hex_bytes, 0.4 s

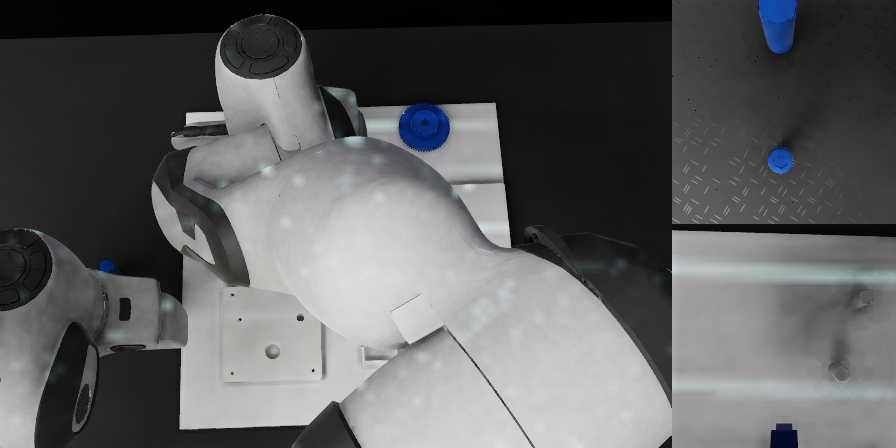R -66 935 384, -1 100 1, 100 1 7, 8. L -250 933 188, 0 100 0, 100 0 5, 40. Camera 1006, 0 95 33, 100 0 0

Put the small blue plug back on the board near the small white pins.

89072A8BA80180C80FFB77FD7FE8008008008007FB
